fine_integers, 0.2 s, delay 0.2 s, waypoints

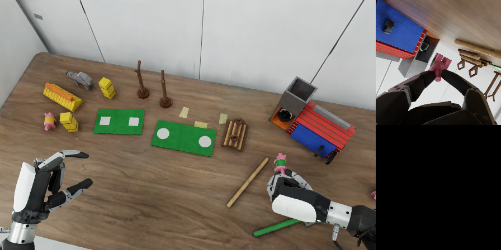R 451 -233 75, 95 20 -23, -28 85 -45, 8, tips -6 141 175, -4 169 169, -12 129 110, -34 125 105, -51 127 109. L 313 218 196, 50 -83 -25, 65 17 74, 50, tips 56 120 171, 51 191 164, 41 132 105, 62 129 97, 78 128 96. Camera 169 -42 764, 46 10 -88, 22 -98 0
45119,-23320,7483,-6067,17001,-1944,815,-616,14127,17478,-385,16928,16925,-1229,12917,11040,-3400,12488,10484,-5074,12694,10890,31292,21789,19600,14837,10633,-1108,4996,5559,11971,17141,5135,19126,16422,4069,13164,10525,6230,12857,9733,7791,12796,9590

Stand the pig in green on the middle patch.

45180,-16581,8932,-5799,16647,-1665,0,-617,14121,17480,-386,16930,16926,-1229,12917,11040,-3400,12488,10483,-5074,12694,10889,31260,21849,19624,14821,10710,-1142,4872,5578,11879,17147,5152,19196,16422,4067,13163,10517,6228,12857,9725,7789,12796,9581
